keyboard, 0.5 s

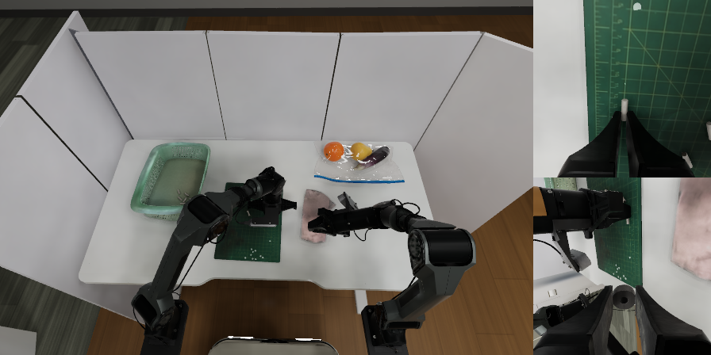R 128 873 384, -79 60 11, 59 80 -10, 21. L -1 978 474, 0 100 -1, -100 0 3, 5. Camera 993, -2 84 54, 100 2 0

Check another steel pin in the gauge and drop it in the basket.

R> x21 L> d9 r35 s15 k5 q11 l8 x5
